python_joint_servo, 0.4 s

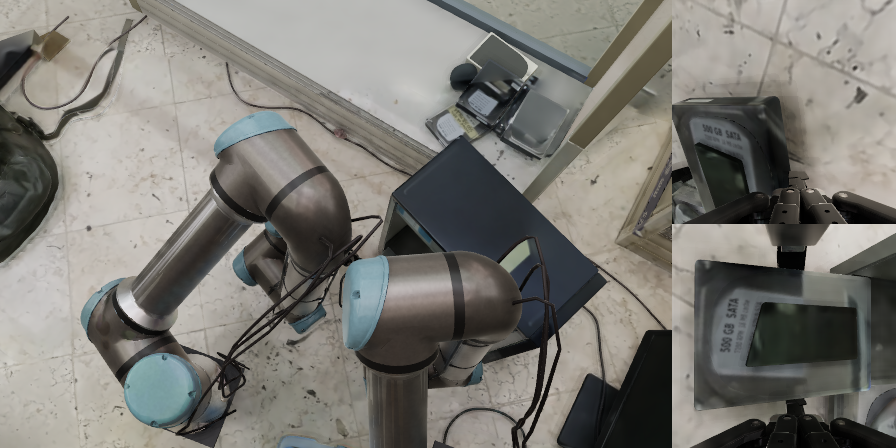R joints 115 -43 144 -205 -105 140, 340 -56 49, 33 -14 -93, 82 -44 36, 0. L joints 58 -34 136 -215 -115 -4, 401 56 42, 9 -55 -83, 57 71 -41, 0. Camera 69 1 1436, 28 10 -96, 34 -94 0
right.servo_j([1.999, -0.755, 2.507, -3.579, -1.834, 2.448])
right.gripper.move(0.000)
left.servo_j([1.017, -0.600, 2.373, -3.754, -2.014, -0.064])
left.gripper.move(0.000)

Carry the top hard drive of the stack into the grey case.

right.servo_j([1.966, -0.745, 2.490, -3.597, -1.816, 2.413])
left.servo_j([1.015, -0.600, 2.336, -3.719, -2.026, -0.063])
